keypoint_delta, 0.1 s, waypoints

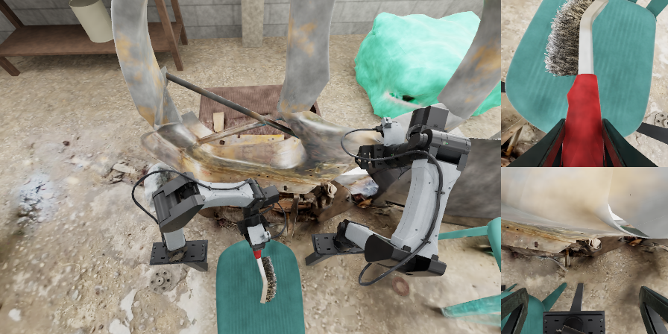R 383 558 368, -3 88 48, 100 1 5, 98. L 17 819 172, 11 81 -58, -94 -9 -32, 31. Camera 1379, 0 86 52, 100 0 0

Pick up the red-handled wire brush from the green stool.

R500500500500500500500500500 L503499500532498504474491485
